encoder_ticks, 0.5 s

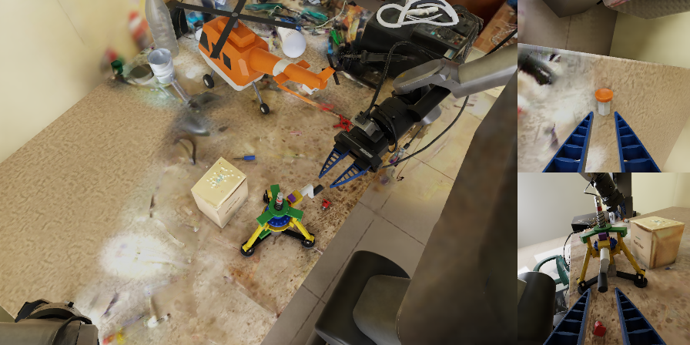R joints 3 -54 36 -78 29 -58 -38, 214 -147 100, 25 93 -26, 95 -29 -14, 30. L joints -63 58 -100 -65 -124 -20 109, 508 388 50, 48 10 -87, 85 20 49, 26. Camera 156 215 733, 27 -40 -88, -82 -57 0
2081,1434,2459,1156,2383,1387,1613,30,1327,2712,915,1309,637,1822,3291,26

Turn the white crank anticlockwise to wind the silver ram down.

2055,1475,2483,1153,2408,1433,1627,31,1340,2620,893,1487,925,1878,3575,27
